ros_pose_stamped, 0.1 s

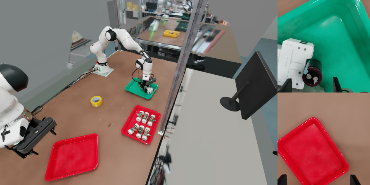R 548 -531 426, 3 1 -100, 7 -100 -1, 89. L 675 382 62, -2 1 -100, -52 -85 0, 62. Camera 1007 -563 968, -29 65 -70, 91 42 2
right_pose: {position: {x: 0.5483, y: -0.5311, z: 0.4260}, orientation: {x: -0.999, y: -0.035, z: -0.014, w: 0.004}}
right_gripper: {position: 0.0888}
left_pose: {position: {x: 0.6747, y: 0.3816, z: 0.0621}, orientation: {x: -0.963, y: 0.270, z: 0.009, w: 0.000}}
left_gripper: {position: 0.0625}

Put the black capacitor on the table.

left_pose: {position: {x: 0.6813, y: 0.3783, z: 0.0531}, orientation: {x: -0.964, y: 0.265, z: 0.001, w: 0.000}}
left_gripper: {position: 0.0622}
